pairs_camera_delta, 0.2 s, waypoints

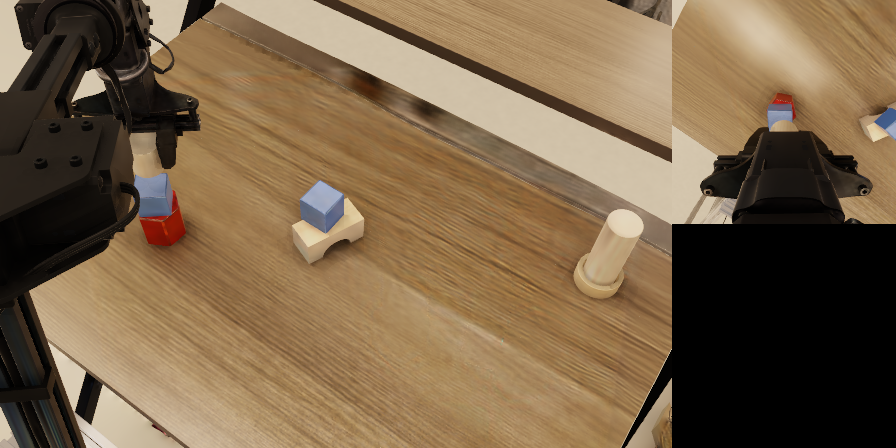R -162 -62 633, -1 59 81, 100 -4 5, 28. Camera 599, 0 -58 -81

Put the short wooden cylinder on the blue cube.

position x=-4 y=+7 z=+11 rotation rx=+0.0 ry=+0.3 rz=-0.6 grip=-28
